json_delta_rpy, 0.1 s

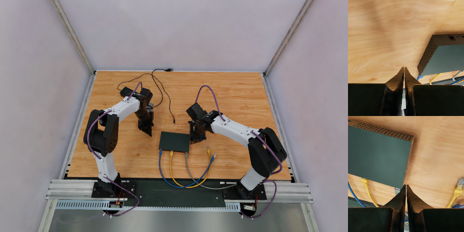R 232 -66 61, 17 25 -95, 6 -97 -24, 0. L 281 151 47, -7 -23 -97, 5 -97 23, 0. Camera -152 20 963, 51 1 -86, 1 -100 0

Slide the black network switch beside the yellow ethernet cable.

{"right": {"position": {"x": -1.5, "y": -3.1, "z": -2.6}}, "left": {"position": {"x": -1.0, "y": -2.3, "z": -0.1}, "rotation": {"roll": 0.0, "pitch": 0.1, "yaw": 0.1}}}
